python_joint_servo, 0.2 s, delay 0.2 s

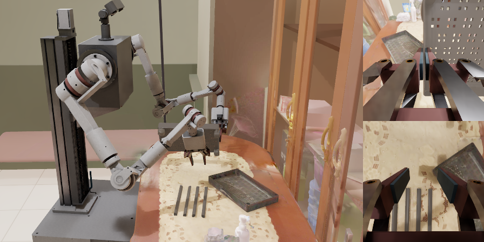R joints 131 -67 -111 -100 61 108 -53, 426 -184 118, 11 45 -89, 99 1 12, 47. L joints -110 -89 116 -97 -65 77 57, 511 0 156, -1 -90 -43, -100 2 -2, 3. Camera 510 -1778 889, -9 93 -34, 100 10 0
right.servo_j([2.283, -1.168, -1.934, -1.742, 1.062, 1.878, -0.924])
right.gripper.move(0.047)
left.servo_j([-1.912, -1.549, 2.016, -1.687, -1.139, 1.352, 1.000])
left.gripper.move(0.003)

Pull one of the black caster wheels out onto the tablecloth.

right.servo_j([2.222, -1.234, -1.890, -1.639, 1.120, 1.665, -1.054])
right.gripper.move(0.048)
left.servo_j([-1.747, -1.656, 1.860, -1.508, -1.491, 1.281, 1.436])
left.gripper.move(0.000)
